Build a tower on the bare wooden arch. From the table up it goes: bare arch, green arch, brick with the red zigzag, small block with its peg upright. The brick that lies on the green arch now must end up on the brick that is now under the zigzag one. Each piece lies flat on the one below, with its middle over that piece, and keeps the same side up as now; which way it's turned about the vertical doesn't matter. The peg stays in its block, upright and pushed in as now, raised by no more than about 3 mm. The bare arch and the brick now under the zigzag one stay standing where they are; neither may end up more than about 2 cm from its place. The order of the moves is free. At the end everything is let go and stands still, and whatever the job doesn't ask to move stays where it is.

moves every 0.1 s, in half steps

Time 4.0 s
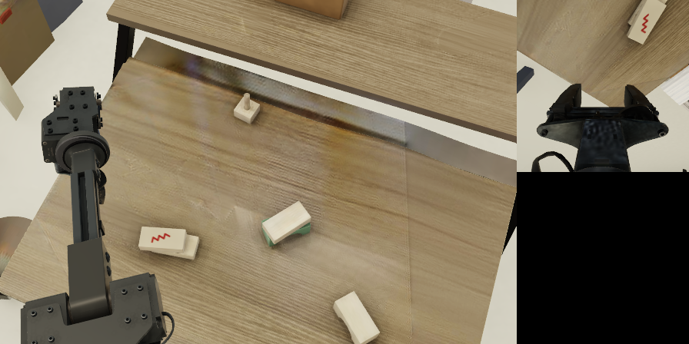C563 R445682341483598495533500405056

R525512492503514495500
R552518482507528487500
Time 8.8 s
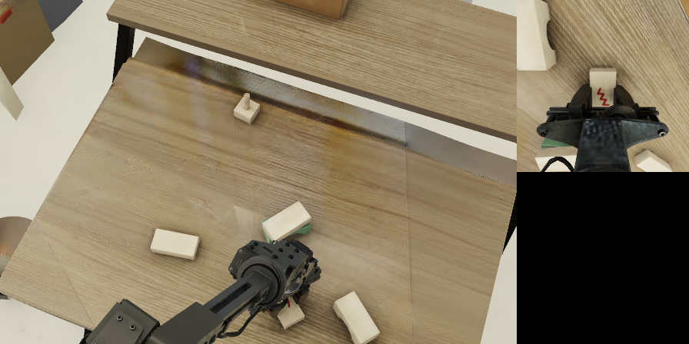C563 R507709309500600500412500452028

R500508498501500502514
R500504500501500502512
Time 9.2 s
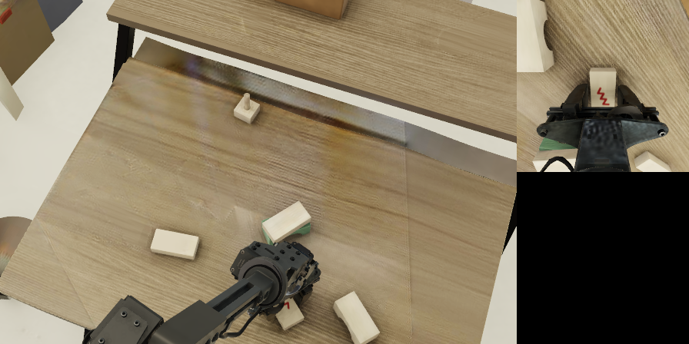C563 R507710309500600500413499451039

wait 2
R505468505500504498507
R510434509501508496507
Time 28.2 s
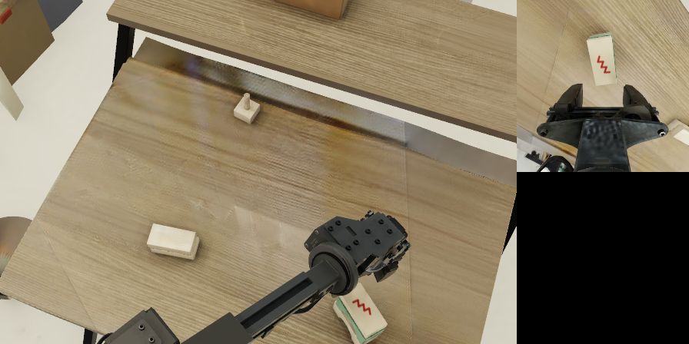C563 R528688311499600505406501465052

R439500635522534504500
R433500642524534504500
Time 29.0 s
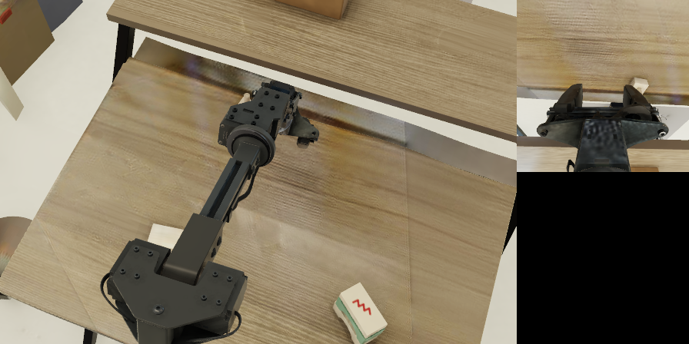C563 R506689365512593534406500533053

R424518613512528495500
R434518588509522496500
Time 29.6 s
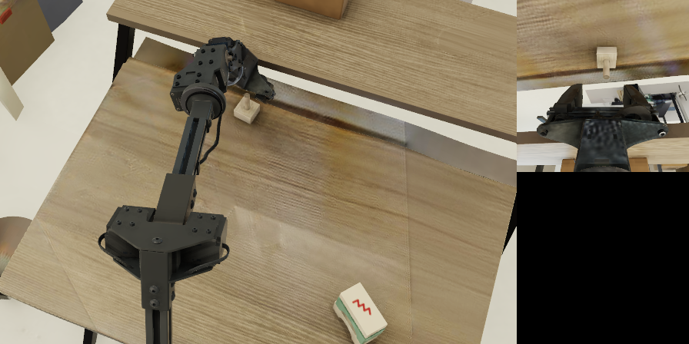C563 R496693384524589538414501551053

R488530505
R492520500
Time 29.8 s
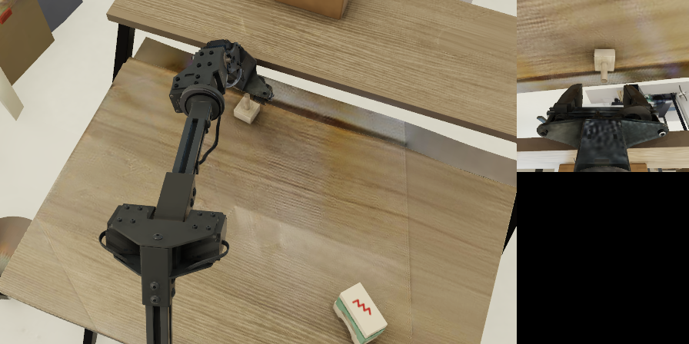C563 R495695385524589539414501551053

R494504500
R494502500
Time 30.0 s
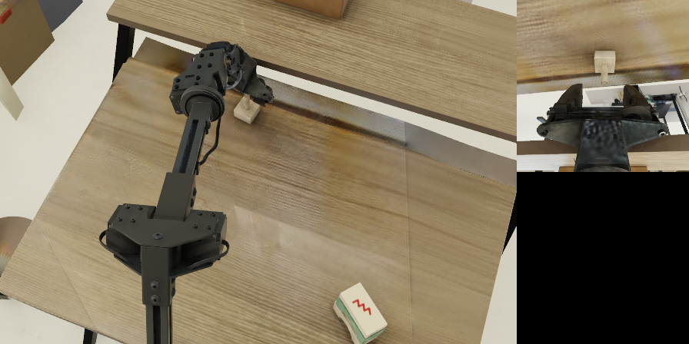C563 R495695385524589538414501551053

R493500502
R491500502
R493500502
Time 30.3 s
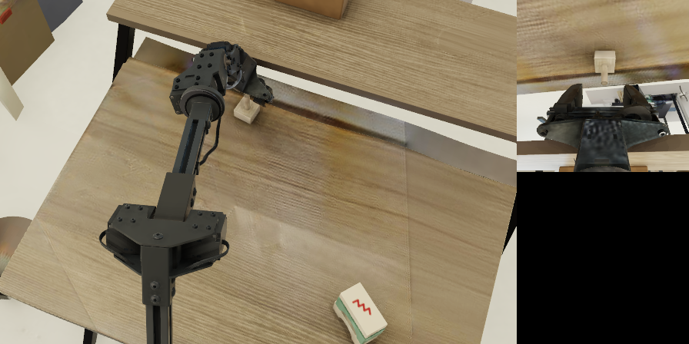C563 R495695385524589539414501551053

R496500501
R494500500
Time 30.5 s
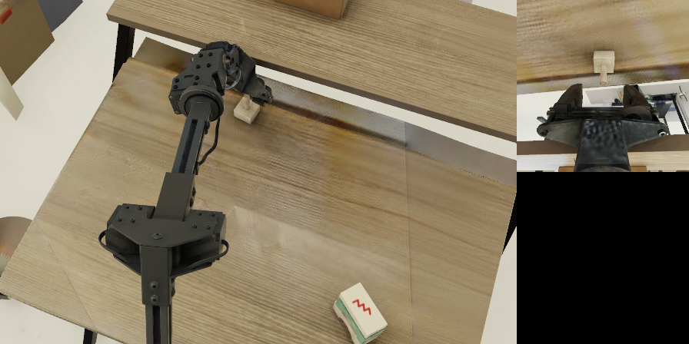C563 R495695385524589539414501551053

R496500501
hold
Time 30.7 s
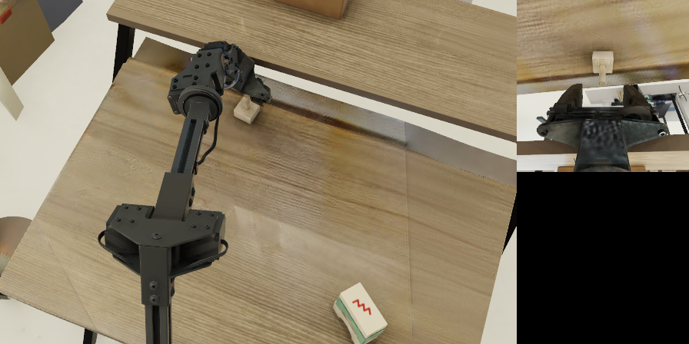C563 R495695385524589539414501551053

hold
hold
R500522500500500502500
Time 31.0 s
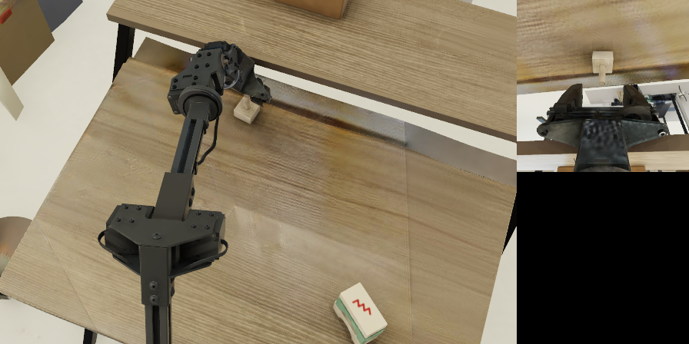C563 R495696385524589539414500551053

R500544500
R501560496
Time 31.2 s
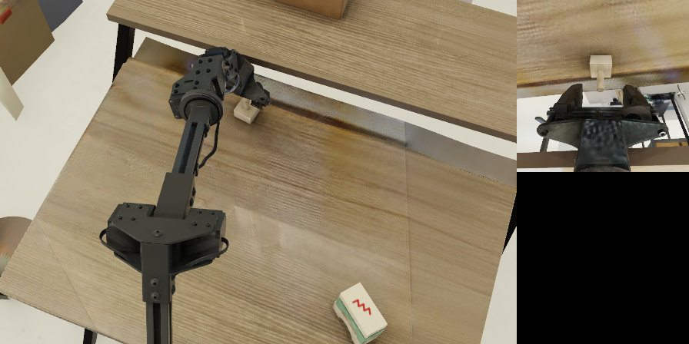C563 R494698385523589540414499551053

R503564495
R499548498
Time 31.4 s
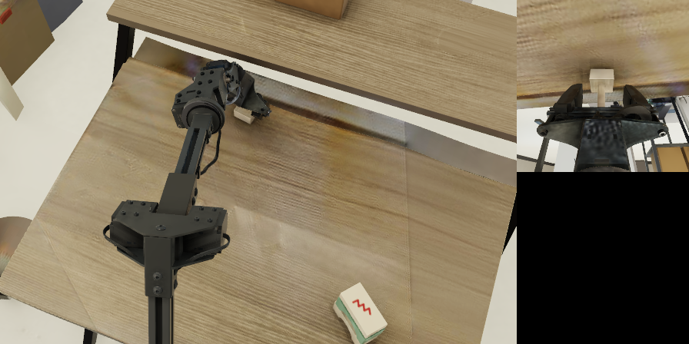C563 R495706385523589539414500551053

R494532500
R496516499500500502463
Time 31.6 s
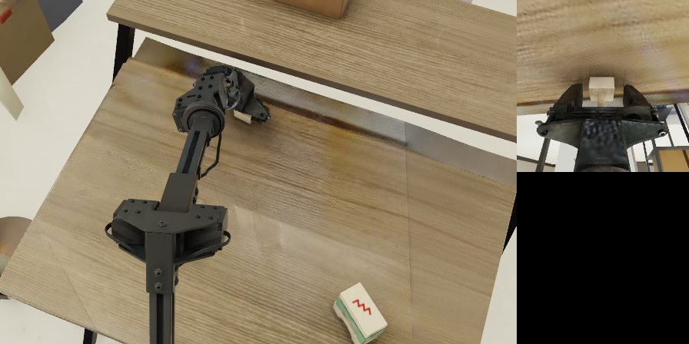C563 R494708385523589539414500551046

R496506499500498502463
R496502499500498502477
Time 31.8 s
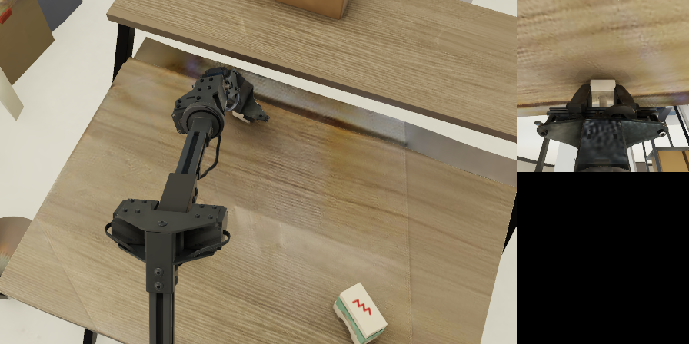C563 R494709385523589539414500551029

R500500500500500500488
R500500500500500500488
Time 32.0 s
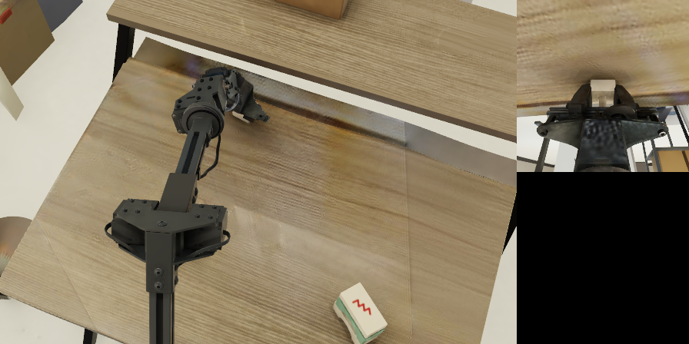C563 R494709385523589539414500551029

R500500500500500500488
R516472487500504500490
R531444475500510500490
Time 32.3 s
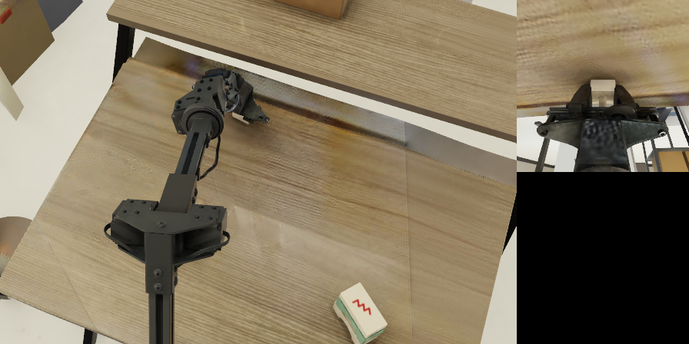C563 R494708383523590538414501551029

R545440443502516499490
R552438416509518498490
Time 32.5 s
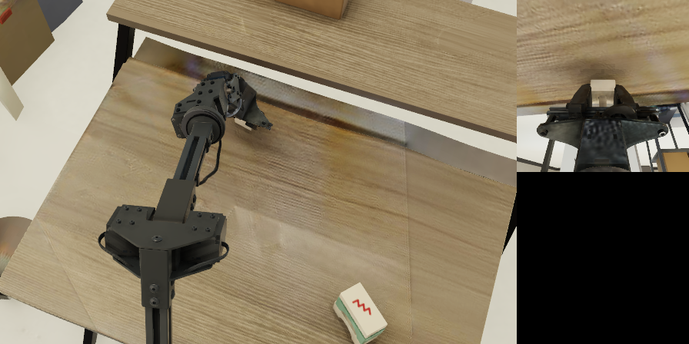C563 R496704377524590536416501554029

R564442395509524498490
R569442383507526498490
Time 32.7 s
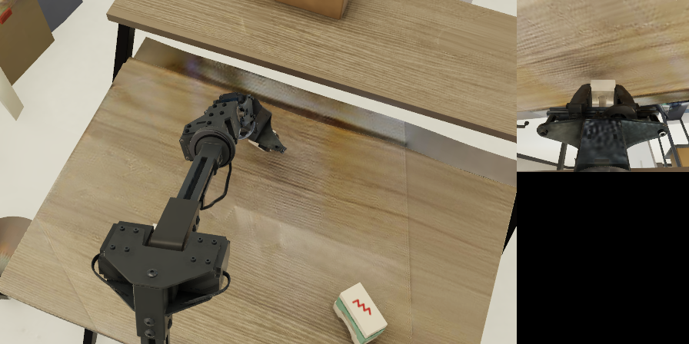C563 R502700365527590535420500560029

R568444379505526497490
R569446377505528497490
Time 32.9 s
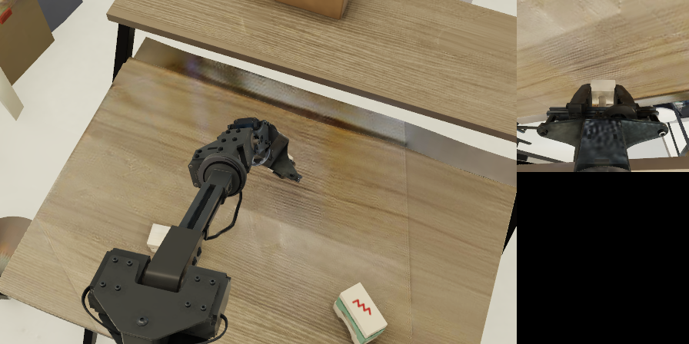C563 R507696353530590533425500566029

R567450377504526499490
R565454376504524499490
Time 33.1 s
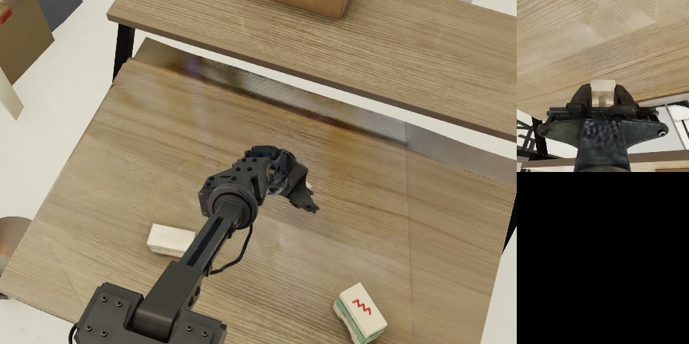C563 R513693341532590530430501572029

R566458372502526499490
R565462368500530500490
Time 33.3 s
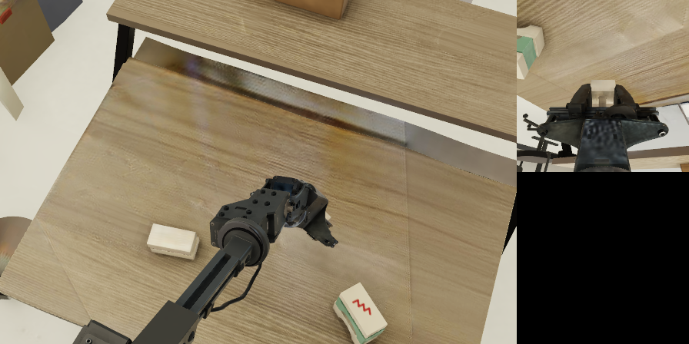C563 R518690329534590528435501576029

R561468373502530500490
R558470379502528499490
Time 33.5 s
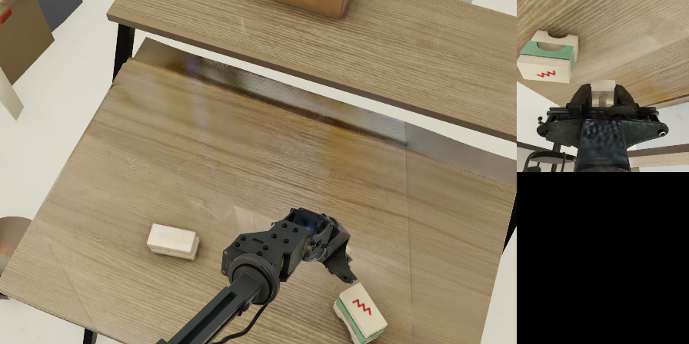C563 R522688320535590526440501580029

R550476408505524497490
R542482432507520496490
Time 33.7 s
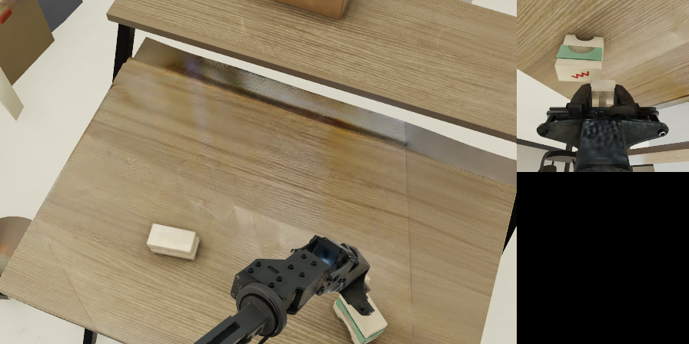C563 R527686310538590524445501584029

R529494452505514495490
R522500464503512497490
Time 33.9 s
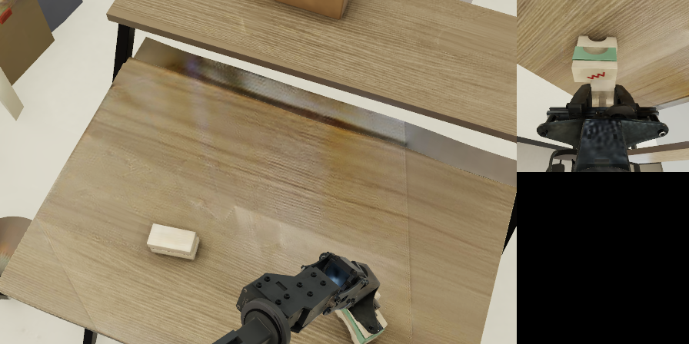C563 R529686305539589523449500586029

R511512480500506500490
R505524489497504503490
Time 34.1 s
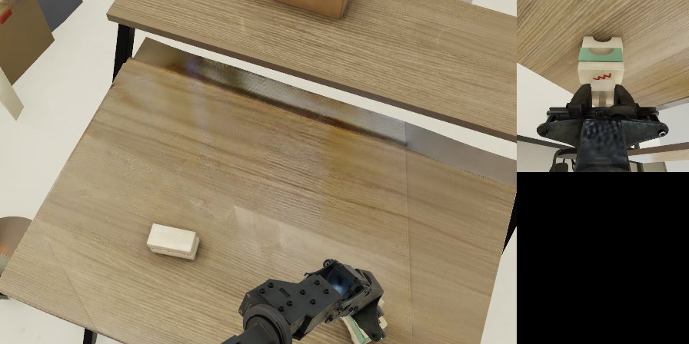C563 R530687304540589523450500587029

R501518494
R501508494
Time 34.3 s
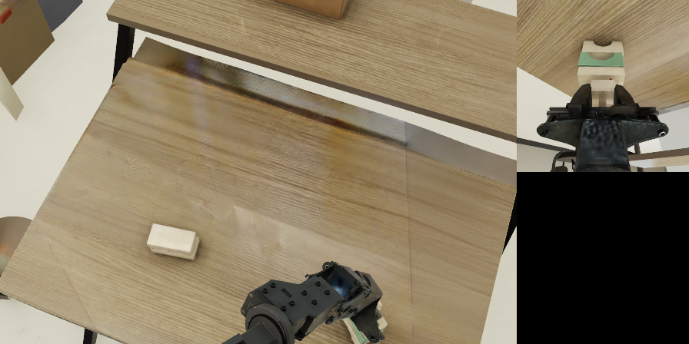C563 R530689304539589522450500587029

R503500497
R503500497
R503500497
R503500497
hold
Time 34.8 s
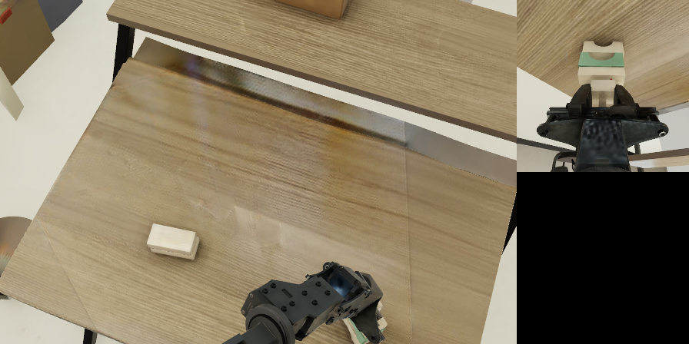C563 R530689303539589522450500587029

hold
hold
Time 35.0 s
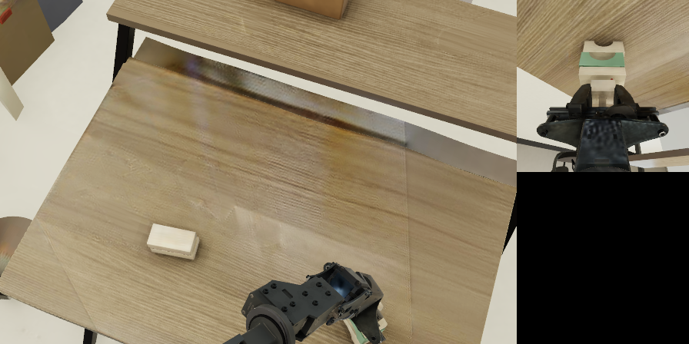C563 R530689303539589522451500587029

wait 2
R499506504
R494514507500498498490
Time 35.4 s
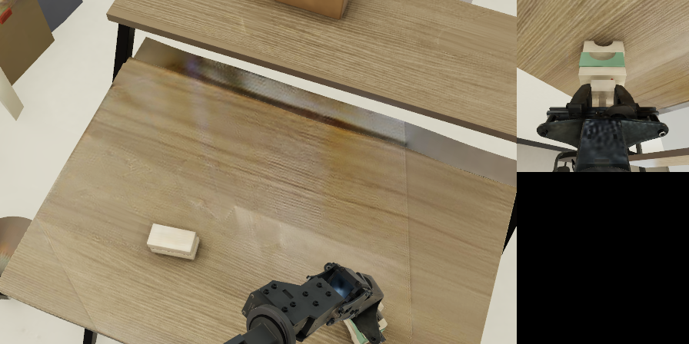C563 R530689303539589522451500587029

R494510507500498498514
R495504505500498502511
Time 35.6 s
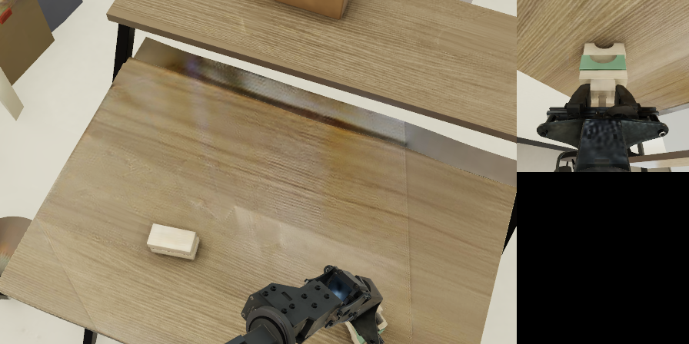C563 R530690303540589522452500588036

R499500504500498500507
R499500504
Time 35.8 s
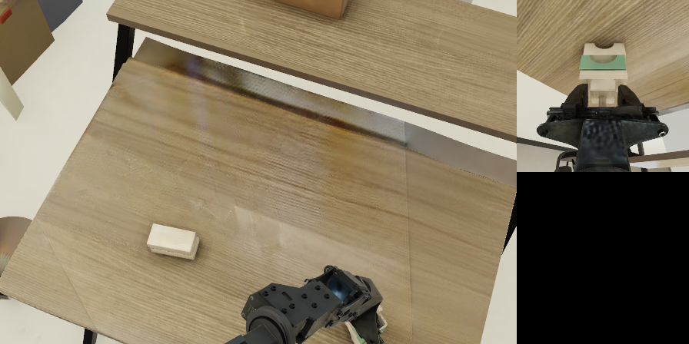C563 R530690303540589522452500588039

R497500503
R499500506
R504472501502500499507
R509444498503502497507
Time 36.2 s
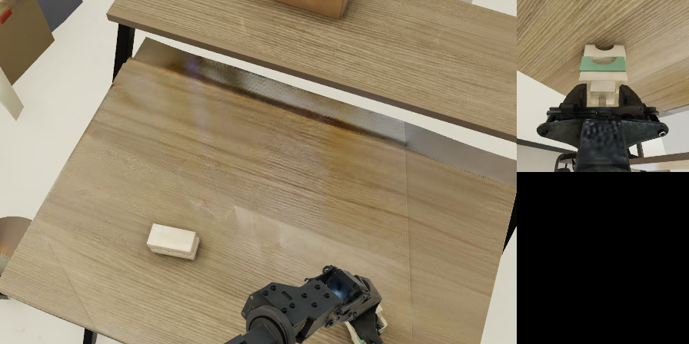C563 R530690303539590521452500588042

R507426498499502506514
R502416500495500513511
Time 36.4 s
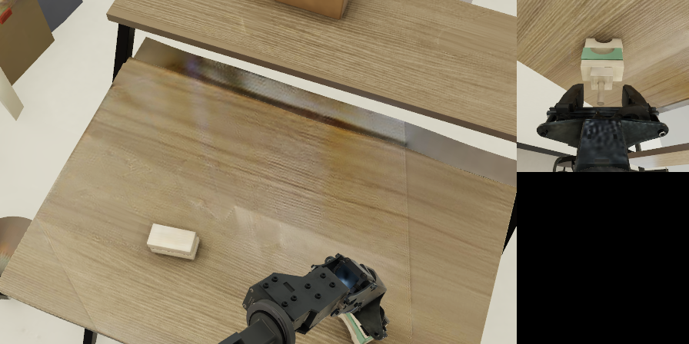C563 R530682303535592519451501587052

R502446499491502518506
R505478497486502521500
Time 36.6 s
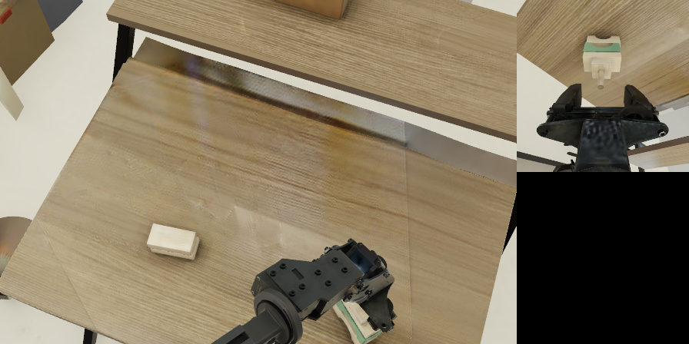C563 R530677303529595515451501587055

R503494497490500514500
R504502499499500506500
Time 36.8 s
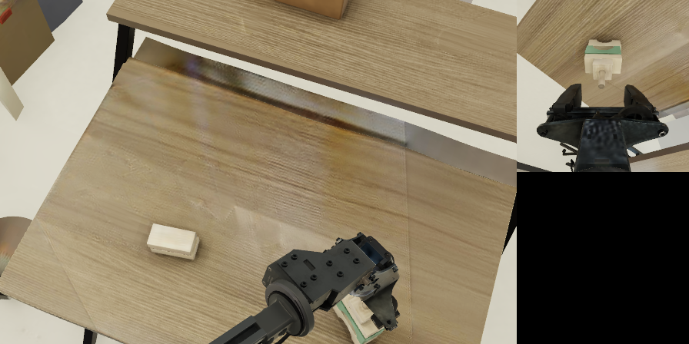C563 R530677303525596513451501587055

R503500497
R503498497
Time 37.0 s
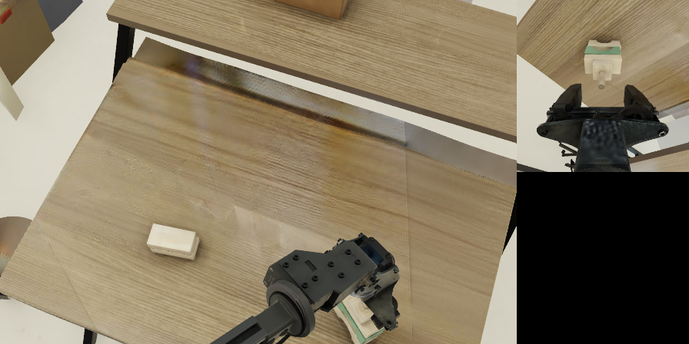C563 R530677303525596513451501587055

R502498499
hold
hold
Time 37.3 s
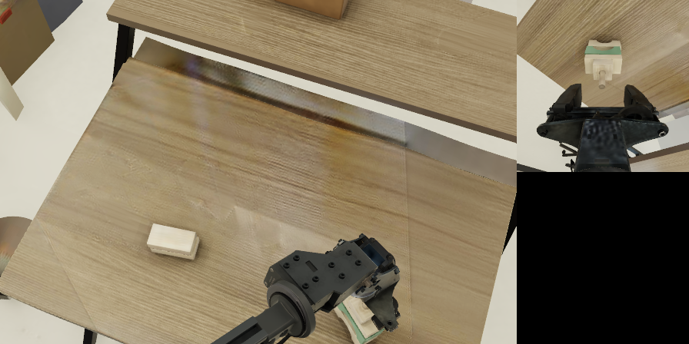C563 R530677303525596513451501587055

hold
hold
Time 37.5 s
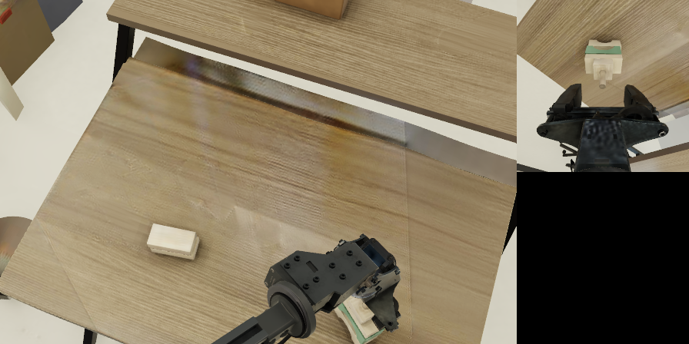C563 R530677303525596513451501587055

hold
hold
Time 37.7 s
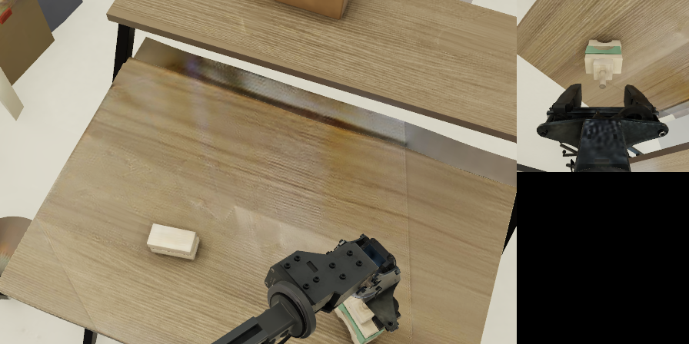C563 R530677303525596513451501587055

hold
hold
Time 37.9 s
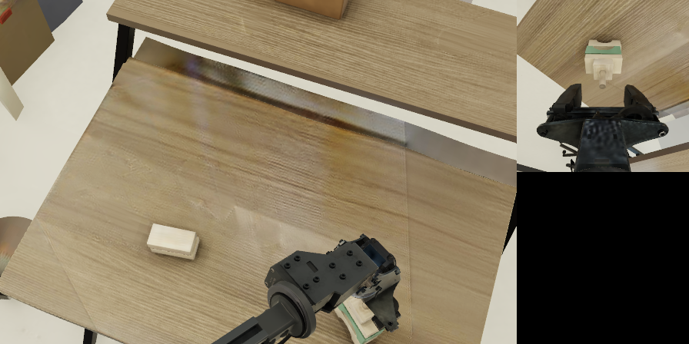C563 R530677303525596513451501587055

hold
hold
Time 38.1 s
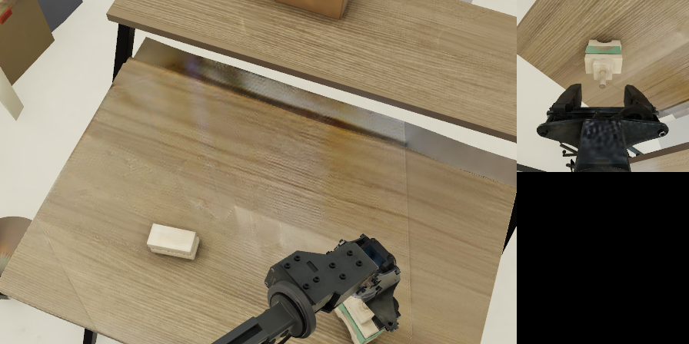C563 R530677303525596513451501587055

hold
hold
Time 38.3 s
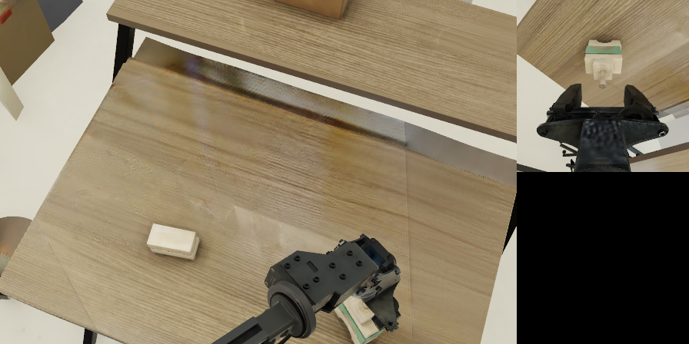C563 R530677303525596513451501587055

done
